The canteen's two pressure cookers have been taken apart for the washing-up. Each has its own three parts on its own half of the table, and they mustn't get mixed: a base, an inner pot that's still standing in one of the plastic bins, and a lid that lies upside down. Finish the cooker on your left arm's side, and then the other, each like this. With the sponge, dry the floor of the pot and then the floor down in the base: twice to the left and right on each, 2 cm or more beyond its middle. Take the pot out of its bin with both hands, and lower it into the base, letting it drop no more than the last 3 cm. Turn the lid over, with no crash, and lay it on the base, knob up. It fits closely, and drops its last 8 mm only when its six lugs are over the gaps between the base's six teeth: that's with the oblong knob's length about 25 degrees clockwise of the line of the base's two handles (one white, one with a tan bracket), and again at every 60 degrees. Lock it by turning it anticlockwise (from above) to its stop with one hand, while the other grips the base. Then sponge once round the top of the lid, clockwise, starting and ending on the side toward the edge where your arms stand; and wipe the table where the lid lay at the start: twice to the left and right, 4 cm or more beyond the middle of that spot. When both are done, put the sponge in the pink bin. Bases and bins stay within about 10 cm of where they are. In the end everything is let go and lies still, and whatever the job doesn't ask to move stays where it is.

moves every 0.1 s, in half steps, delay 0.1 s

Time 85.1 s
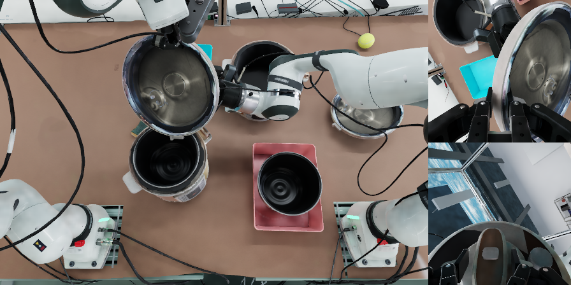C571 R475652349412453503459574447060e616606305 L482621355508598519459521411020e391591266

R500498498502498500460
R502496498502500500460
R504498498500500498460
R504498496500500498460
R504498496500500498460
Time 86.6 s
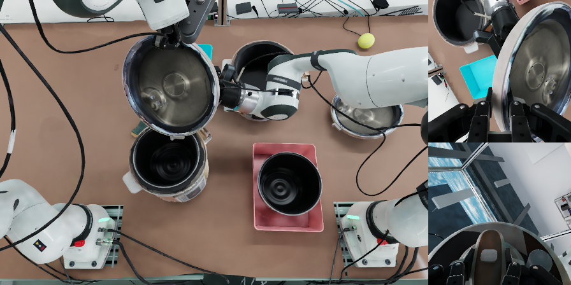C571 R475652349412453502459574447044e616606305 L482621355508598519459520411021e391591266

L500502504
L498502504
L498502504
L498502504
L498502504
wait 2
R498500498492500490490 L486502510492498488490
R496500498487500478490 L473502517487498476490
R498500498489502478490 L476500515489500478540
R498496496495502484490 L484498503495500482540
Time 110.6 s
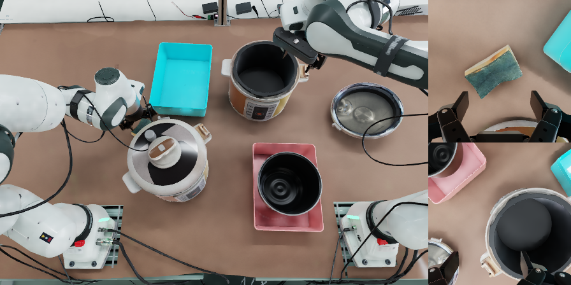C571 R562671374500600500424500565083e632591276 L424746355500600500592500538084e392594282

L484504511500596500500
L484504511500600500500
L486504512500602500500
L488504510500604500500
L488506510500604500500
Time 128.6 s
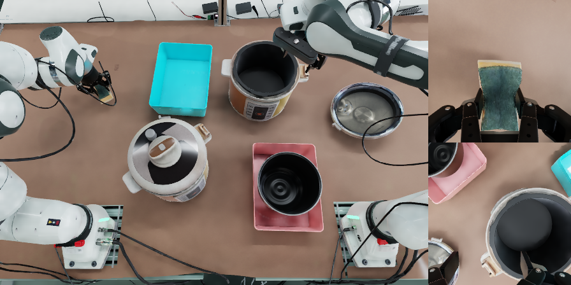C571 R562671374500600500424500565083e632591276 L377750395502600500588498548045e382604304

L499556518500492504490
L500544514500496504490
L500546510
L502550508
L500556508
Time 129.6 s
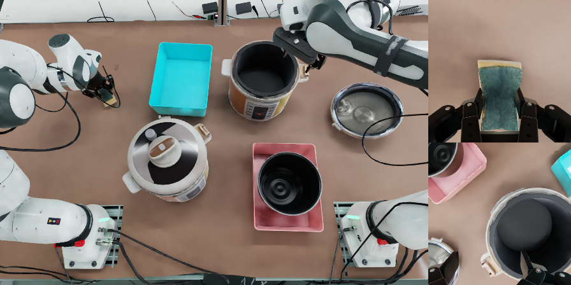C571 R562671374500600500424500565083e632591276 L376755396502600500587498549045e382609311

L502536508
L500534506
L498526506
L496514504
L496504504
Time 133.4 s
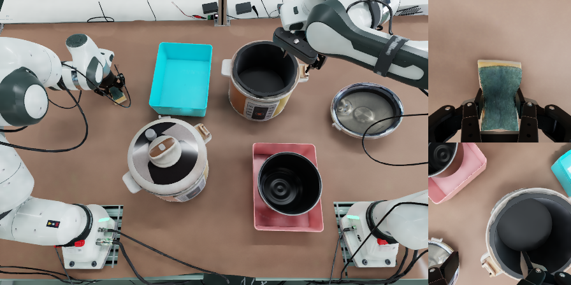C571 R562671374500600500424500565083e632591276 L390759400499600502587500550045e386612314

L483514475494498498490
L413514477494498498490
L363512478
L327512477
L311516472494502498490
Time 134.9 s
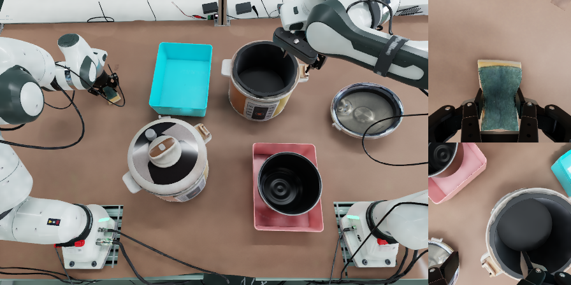C571 R562671374500600500424500565083e632591276 L385759401499600502587500550045e385612314

L539516469494498498490
L463516471494498498490
L415502473494498498490
L385486474494500498490
L405456473494500498490
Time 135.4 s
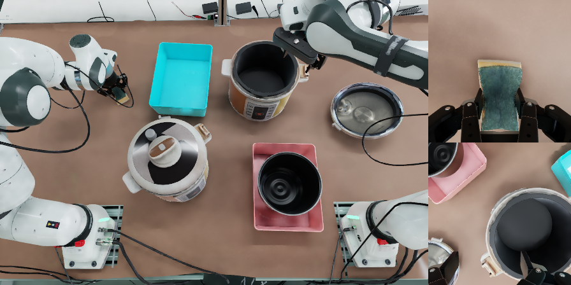C571 R562671374500600500424500565083e632591276 L385759401499600502586500551045e387612314

L435428470494502498490
L477428471496502496490
L507434476498504496490
L515448476498506496490
L513462472498506496490
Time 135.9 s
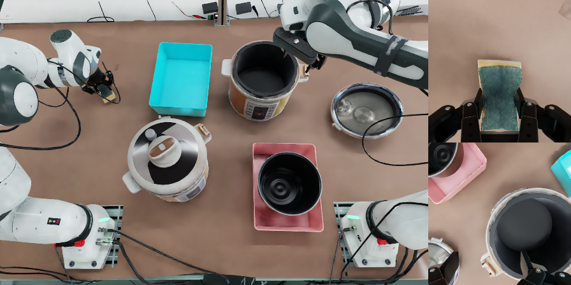C571 R562671374500600500424500565083e632591276 L375754401499600501585500553045e382610312

L513470470496506496490
L513470470496506498490
L513470476
L510472486
L506478494
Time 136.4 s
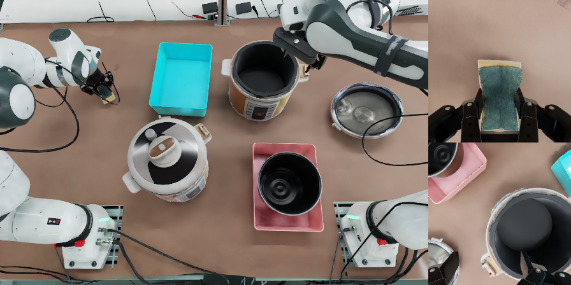C571 R562671374500600500424500565083e632591276 L377751397499600499586501550045e383608310

L500490498
hold
L498506504
L498508506
L498508506
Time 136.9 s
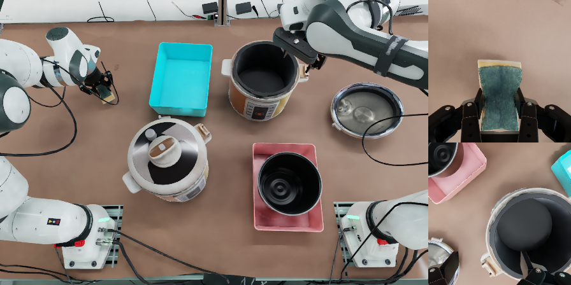C571 R562671374500600500424500565083e632591276 L377749396500600499587501550045e383606307

L498508508
L498508508
L500508508
L500508508
L502506508
L502504508
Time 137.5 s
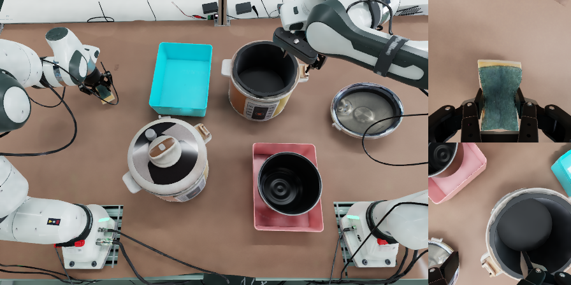C571 R562671374500600500424500565083e632591276 L377750396500600499586501550045e383606307

L500502510
L500502508
L500500506
hold
hold
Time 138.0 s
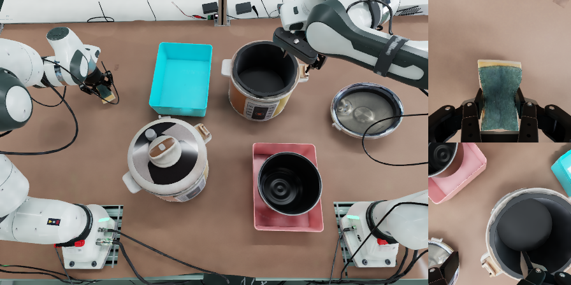C571 R562671374500600500424500565083e632591276 L377750397500600499586501550045e383606307

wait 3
L500442498502522498490
L500384498502544498490
L502330494500562500490
L505290484498570500490
L535290471498582502490
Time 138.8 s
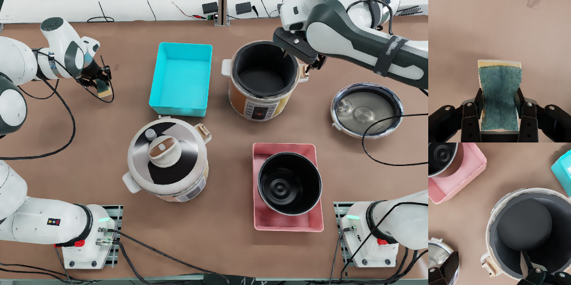C571 R562671374500600500424500565083e632591276 L378734400501600500597499526045e383602301

L563308460500592504490
L608368449500592504490
L640418444500588506490
L658464441500584508490
L664492439498580510490
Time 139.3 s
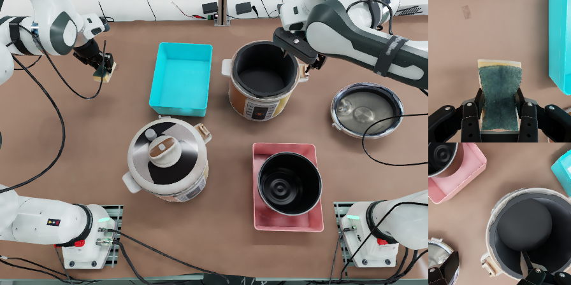C571 R562671374500600500424500565083e632591276 L401708396504600501595497469045e384595286

L662500439500578510490
L656498441500576508490
L654496447502574508490
L652494451502574508490
L654496455502576508490
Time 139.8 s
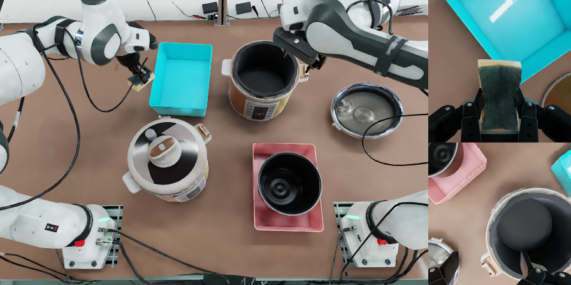C571 R562671374500600500424500565083e632591276 L437709385504600499569497427045e391595285

L657496461502576508490
L657500457502576508490
L658500455502576508490
L656502447502578508490
L654500441502578508490
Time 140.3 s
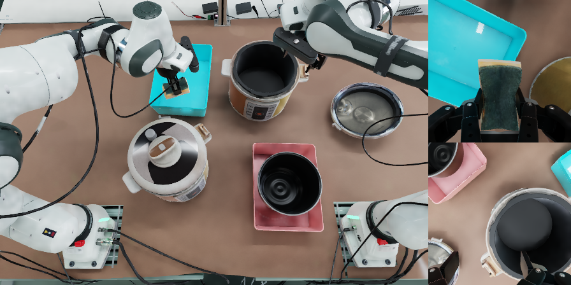C571 R562671374500600500424500565083e632591276 L470708373503600499525499403045e398597286

L650498431502578508490
L646498425502578508490
L643498416502578508490
L639496410504576506490
L633496404504576506490
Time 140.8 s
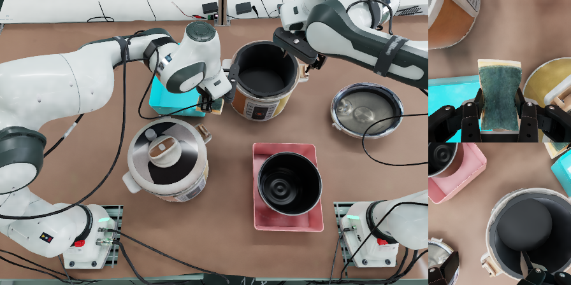C571 R562671374500600500424500565083e632591276 L501709355502600498474499403045e408601289

L629496398504576506490
L625496394504576506490
L623494392504574504490
L624494390504574504490
L624494388504574504490
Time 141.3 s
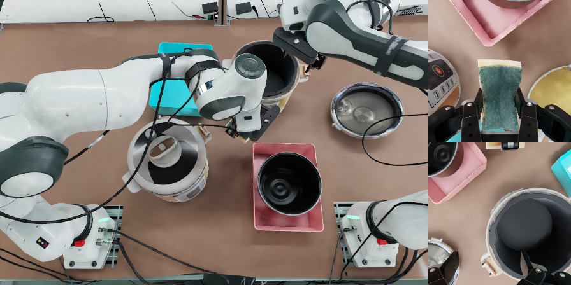C571 R562671374500600500424500565083e632591276 L526709330501600498431499428045e418607290

L624494388504574502490
L628494388504572502490
L628494388504572502490
L632494388504572502490
L617508408502566502490
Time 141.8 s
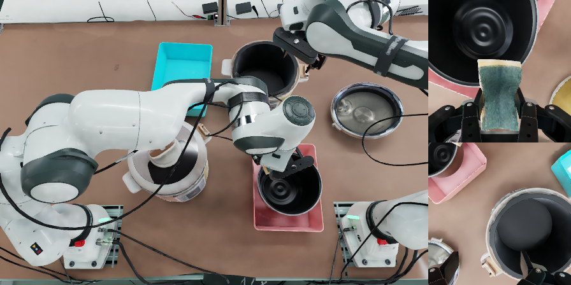C571 R562671374500600500424500565083e632591276 L549709303500600499405499470045e432616288

L602520427502558502490
L575524458502542500490
L557520482502530500490
L534504505502516500490
L517490517504506500490
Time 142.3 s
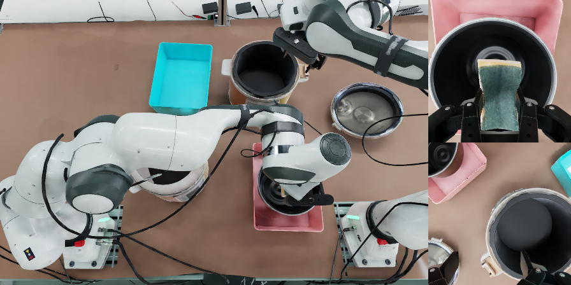C571 R562671374500600500424500565083e632591276 L563716289499600498400499499045e444628285

L509480522
L503476522
L501478518
L501480516
L500484512
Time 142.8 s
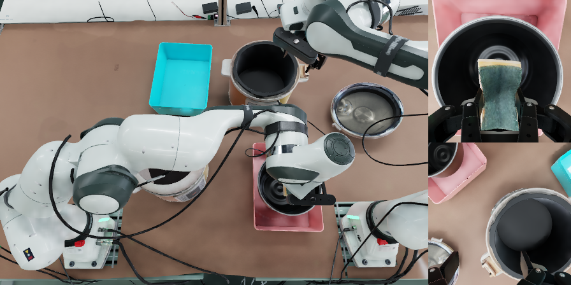C571 R562671374500600500424500565083e632591276 L564714291499600500400499500045e445630285

L500492510
L500500506
L500504504
L500504500
hold
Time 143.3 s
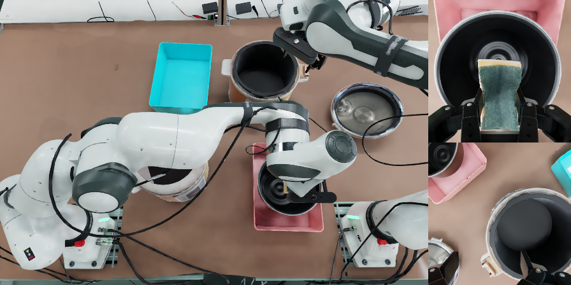C571 R562671374500600500424500565083e632591276 L564713292499600500400499500045e445630286

hold
hold
hold
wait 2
L500542500
L500586500
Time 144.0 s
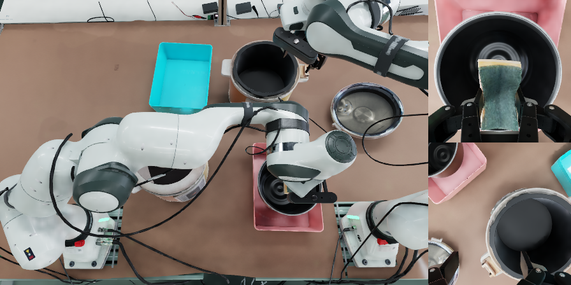C571 R562671374500600500424500565083e632591276 L564714292499600500400499499045e446632286

L500632498
L500662498
L498674498
L498674498
L510636500502502494490
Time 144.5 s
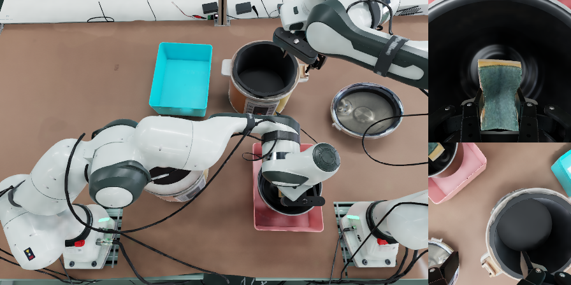C571 R562671374500600500424500565083e632591276 L564741292498600499400498499045e449639289

L522602501504502488490
L542560501507500480490
L556534504507500474490
L552518504507500478490
L544514503507500484490
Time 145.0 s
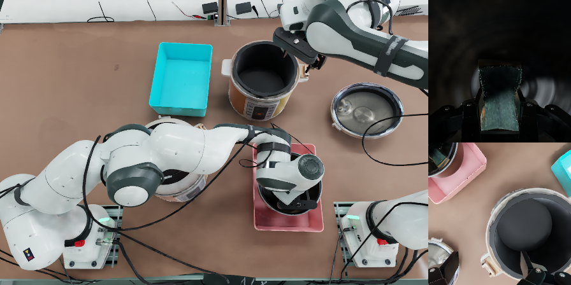C571 R562671374500600500424500565083e632591276 L571755291509600500400509499045e452647290

L512516504504500496490
L488518506504500502490
L456522505499500516490
L428526504497500528490
L408510503495500538490
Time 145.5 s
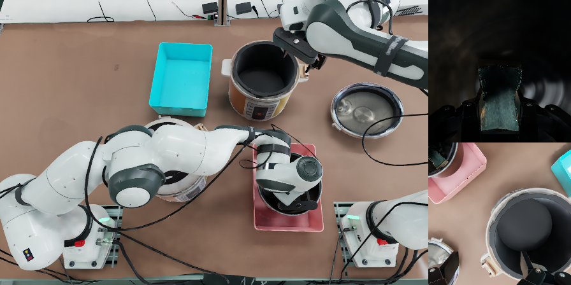C571 R562671374500600500424500565083e632591276 L569757292505600501400505499045e452648289

L400492499493500542490
L410490495491502534490
L426490492491504524490
L468504491494506508490
L496516494496506500490
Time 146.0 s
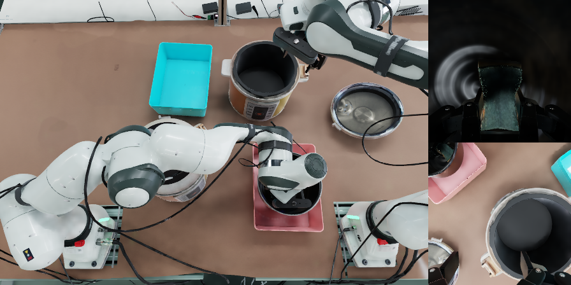C571 R562671374500600500424500565083e632591276 L558756292489599500401489497045e452648289

L528520493498506486490
L558524494501506472490
L578510494505506462490
L580496497507504460490
L564494498507502470490
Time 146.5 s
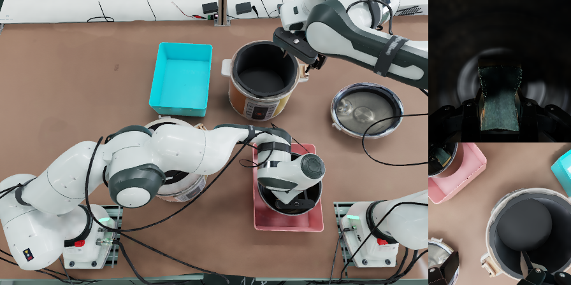C571 R562671374500600500424500565083e632591276 L569756292505600500400505498045e452649289

L546498499507502480490
L510508500504502494490
L484516501502502502490
L454520501499500516490
L426524500497500528490
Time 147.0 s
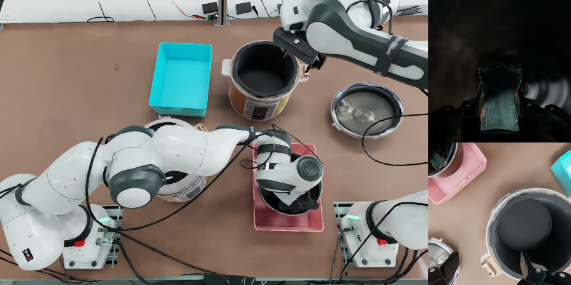C571 R562671374500600500424500565083e632591276 L571756292509600501400509499045e452649289

L404510499495500538490
L396490497491502544490
L404488495491504536490
L424490494491504524490
L468504493494504508490
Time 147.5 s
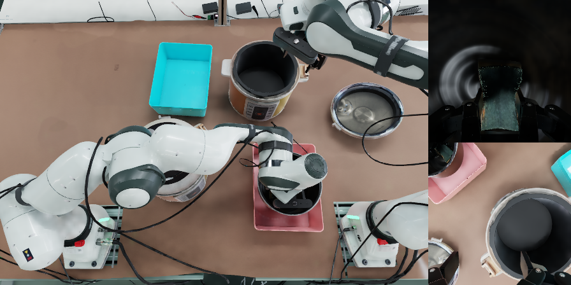C571 R562671374500600500424500565083e632591276 L558756292489599500401489497045e452648289

L496516494496504498490
L528520493499504484490
L556524494501504472490
L574510496505504464490
L578496498507504460490
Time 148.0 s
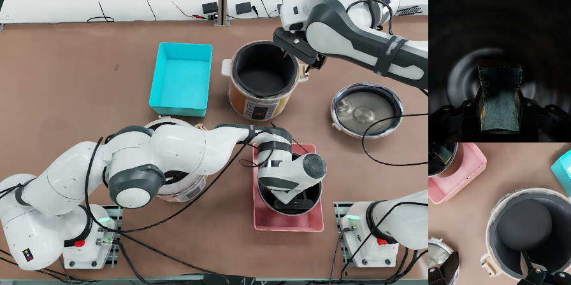C571 R562671374500600500424500565083e632591276 L565757291499600499400499498045e452648289

L564494500507502470490
L546498499507502480490
L502512502504502498490
L472524501502500508490
L452510500499500516490
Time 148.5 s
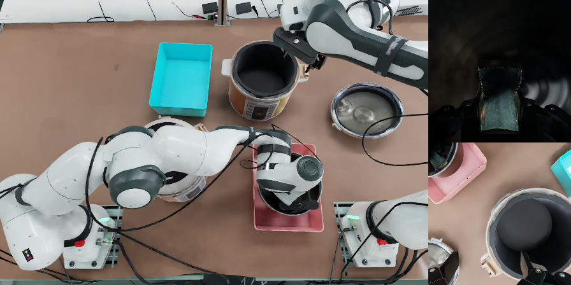C571 R562671374500600500424500565083e632591276 L572756291510600501400510499045e453649289

L436496500497500524490
L446492498497500520490
L460490497498500514490
L474492495498502508490
L480492493496502506490
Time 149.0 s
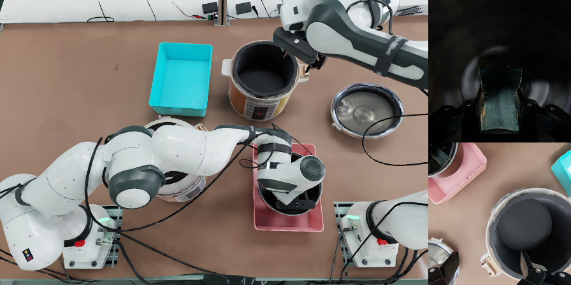C571 R562671374500600500424500565083e632591276 L566757292501600502400501499045e452648289

L482490493
L484490493
L488490498
L490492500
L492496504
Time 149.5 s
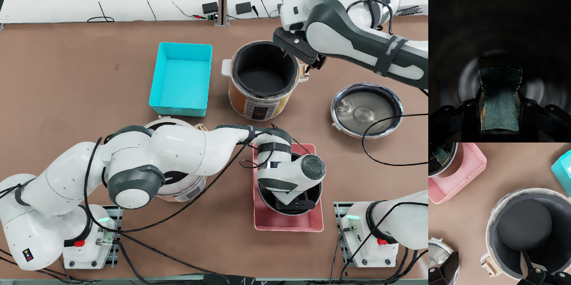C571 R562671374500600500424500565083e632591276 L565756291499600499400499499045e452647289

L492498504
L494500502
L496502500
hold
hold
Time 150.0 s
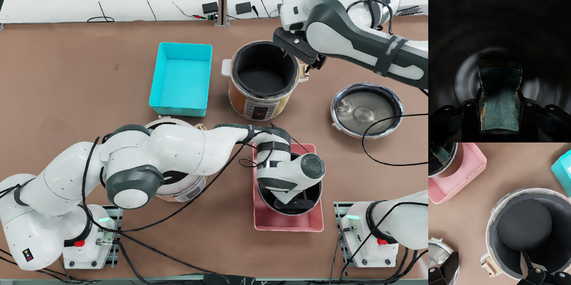C571 R562671374500600500424500565083e632591276 L563755292498600500400498500045e452646289

L504500498
L506500500
L506500500
L506500500
L504500500
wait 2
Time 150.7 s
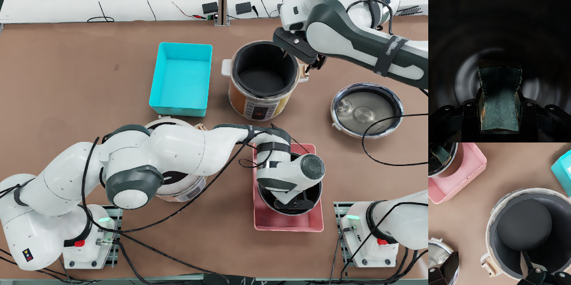C571 R562671374500600500424500565083e632591276 L564755291499600500400499500045e452645288

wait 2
L500444500
L500388500
L498334500
L492304500
L488296500
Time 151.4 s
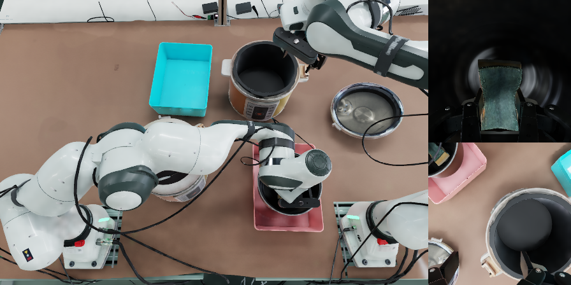C571 R562671374500600500424500565083e632591276 L566737291500600500400500498045e449638287

L486302502
L453366545498492502490
L421428586496484502490
L390478621496476502490
L370502634494472504490
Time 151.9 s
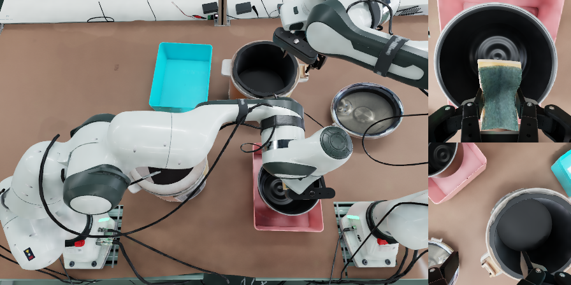C571 R562671374500600500424500565083e632591276 L559710301500600502400500492045e440624287

L366504630496472502490
L366496620498472500490
L368488612500474500490
L370486610500474500490
L379510604500474500490
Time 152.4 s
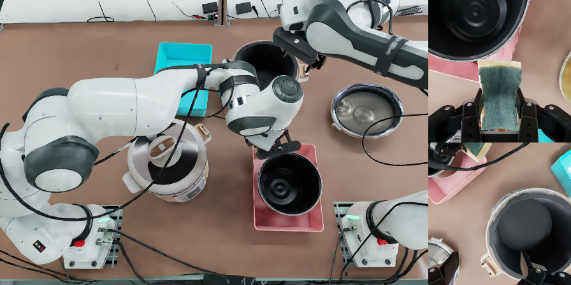C571 R562671374500600500424500565083e632591276 L535711328499600500404499472045e425613294

L387538602500472498490
L418592571500476498490
L447634542500480498490
L476662509500482500490
L500678494500484500490
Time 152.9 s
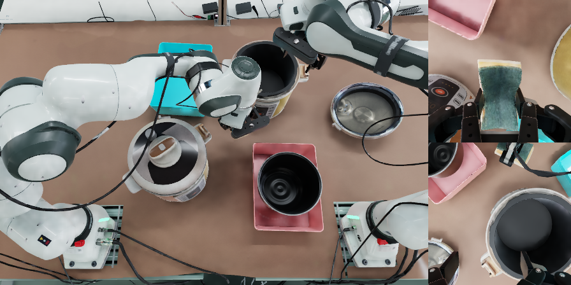C571 R562671374500600500424500565083e632591276 L517726343500600499410500456045e418611298

L514680492502486500490
L524676495502488500490
L524636497502492500490
L524596501
L526554505
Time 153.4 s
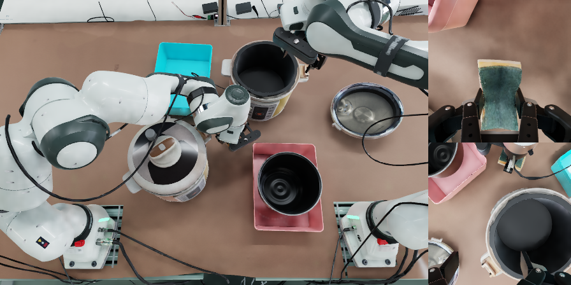C571 R562671374500600500424500565083e632591276 L516755341499600498414498449045e424620305

L528528511
L528514511504502500530
L526512509504502500530
L526512505504502500530
L524514505504502500523
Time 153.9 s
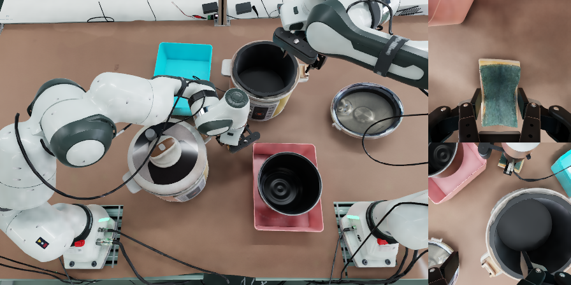C571 R562671374500600500424500565083e632591276 L516757342500600498414499448066e426623306

L522514503504502500510
L522514505
L520514503
L516512501
L510508498
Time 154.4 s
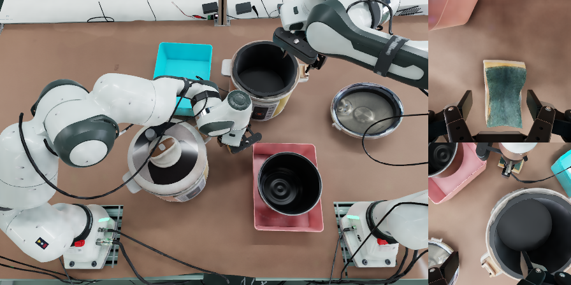C571 R562671374500600500424500565083e632591276 L519758343500600500414500449075e427625306

L504502498
L500496498
L498492498
L496492498
L494494498
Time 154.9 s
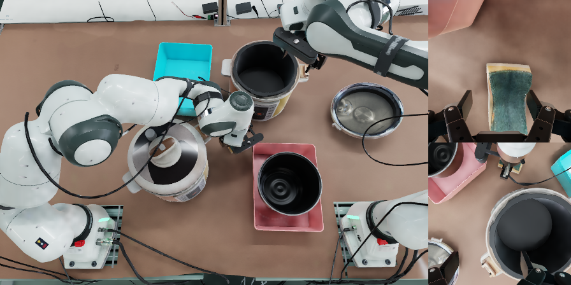C571 R562671374500600500424500565083e632591276 L520759343500600500414500449075e428626307

L492496498
L492496500
L492496500
L494496500
L494496500
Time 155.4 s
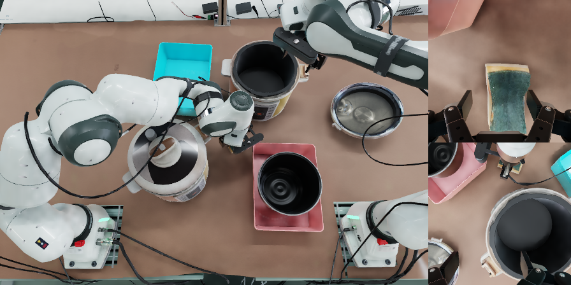C571 R562671374500600500424500565083e632591276 L520759343500600500414500449075e427626307

L496496498
L496496498
L496496498
L496498498
L496498498
L496498498
L496498498
L496498498
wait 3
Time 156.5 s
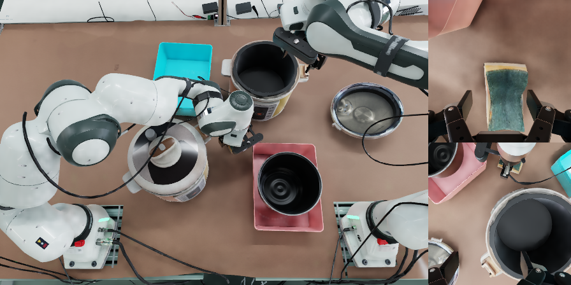C571 R562671374500600500424500565083e632591276 L519758342499600500414500449075e427625307

hold
hold
L500454502
L500406502
L500354500
L498320496
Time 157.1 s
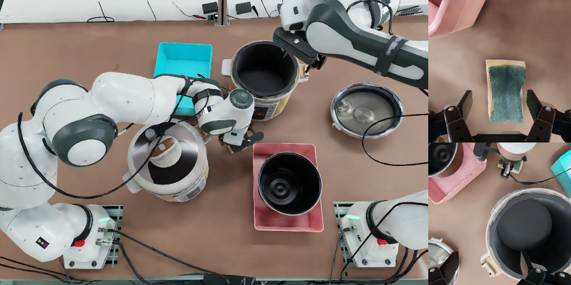C571 R562671374500600500424500565083e632591276 L520750343499600501414500449075e424621304

L496306492
L494308490
L484316493494504498500
L478324497494504498500
L448342508494504496500
